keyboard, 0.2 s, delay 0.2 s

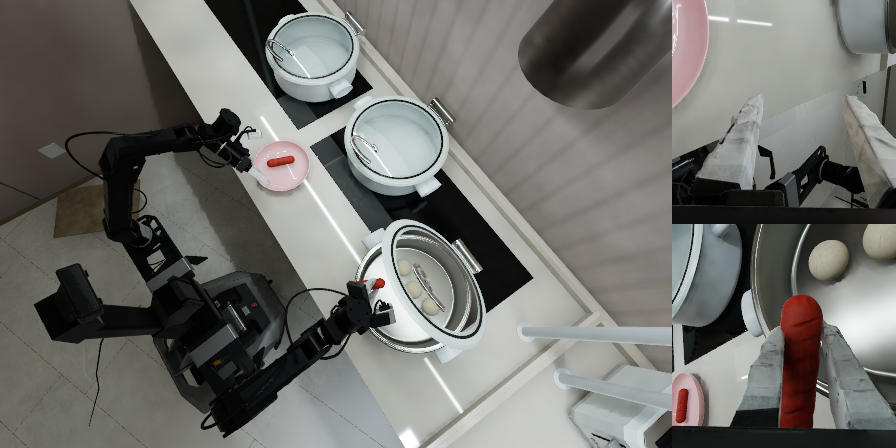R 101 833 100, 59 53 61, 22 62 -75, 27. L -212 864 417, 73 54 -41, 28 -79 -54, 54. Camera 1009, 0 95 31, 100 0 0

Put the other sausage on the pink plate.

R> a22 r1 w18 i6 q2 j3 x12 L> d3 r5 s15 k5 q1 l1
